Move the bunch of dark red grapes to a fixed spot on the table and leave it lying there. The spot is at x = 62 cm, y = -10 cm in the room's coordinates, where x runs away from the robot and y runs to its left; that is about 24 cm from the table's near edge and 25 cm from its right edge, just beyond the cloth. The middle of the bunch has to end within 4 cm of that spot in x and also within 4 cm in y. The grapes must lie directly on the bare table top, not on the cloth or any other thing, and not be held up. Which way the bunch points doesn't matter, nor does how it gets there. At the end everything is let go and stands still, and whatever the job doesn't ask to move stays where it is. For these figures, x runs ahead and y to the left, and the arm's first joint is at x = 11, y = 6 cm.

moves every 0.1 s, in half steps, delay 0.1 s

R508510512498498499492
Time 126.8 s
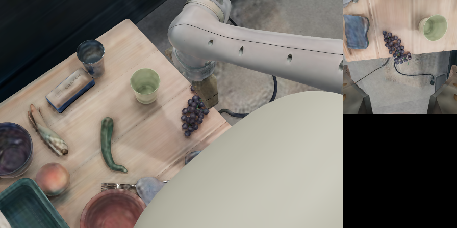C566 R511762385495599509558510419159e580662320

R516522521498494499492
R526560532494484495461
R529590537491476492465
R521614525489476491464
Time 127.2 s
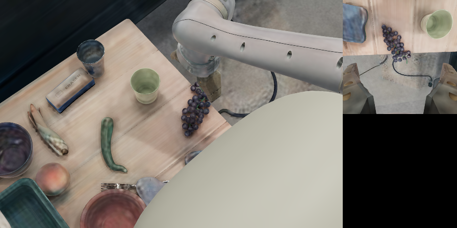C566 R514769390496600506565507424130e579666324

R509620510488476493482
R500592503493484496492
R497564500
R498530499
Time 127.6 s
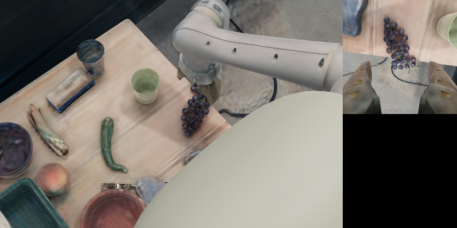C566 R516789393500600500575500433103e576676333

R500512497
hold
hold
R503514500
R507524498500504500500
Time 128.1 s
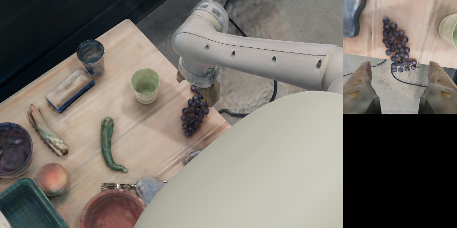C566 R516791393500600500575500434103e576679334

R511552493498508499500
R515570494500510500500
R511584493498506499500
R508586494
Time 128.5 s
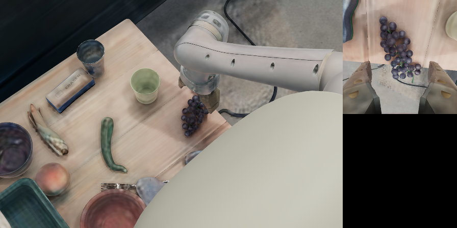C566 R518803392500600501571500430103e576683336

R501570496
R501550496
R500532500
R500526500
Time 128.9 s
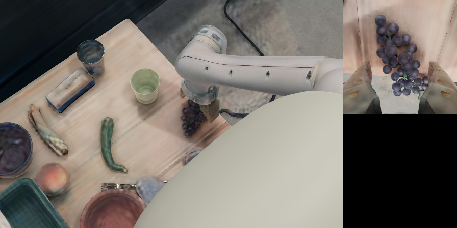C566 R519814391501600500571499430103e575689339

R499514502500500500460
R500506500500500500460
R499500502502500501460
R500500500500500500460
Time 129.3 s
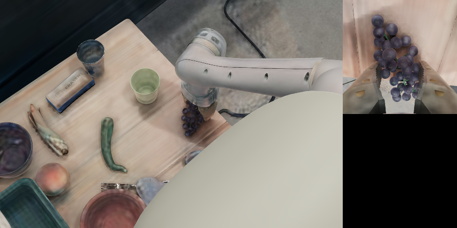C566 R518815391500600500571500430068e575690340

R500500500500500500460
R500500500500500500460
R500500500500500500460
hold
